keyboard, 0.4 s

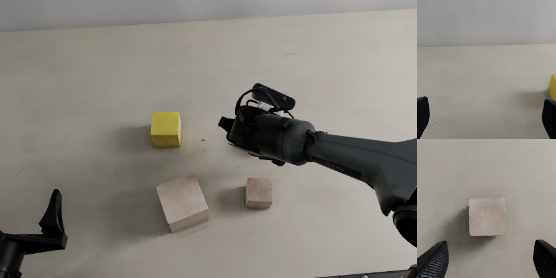R 111 631 315, 22 91 36, 87 -1 -50, 76. L -293 516 156, -3 23 97, 100 3 2, 100. Camera 705, 0 89 45, 100 0 0

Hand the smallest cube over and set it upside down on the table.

R> d11 f37 w19 x1
